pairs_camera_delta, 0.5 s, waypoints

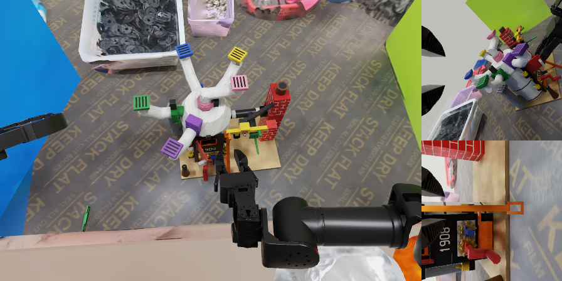R 48 39 828, -11 -59 80, -99 11 -5, 29. L -278 -35 568, 66 -36 66, -72 -5 69, 38. Camera 873, 0 -42 -91

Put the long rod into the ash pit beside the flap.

R: position x=-1 y=-2 z=+1 rotation rx=+0.0 ry=-0.2 rz=+0.0 grip=-29 | L: position x=+0 y=+0 z=+0 grip=+1
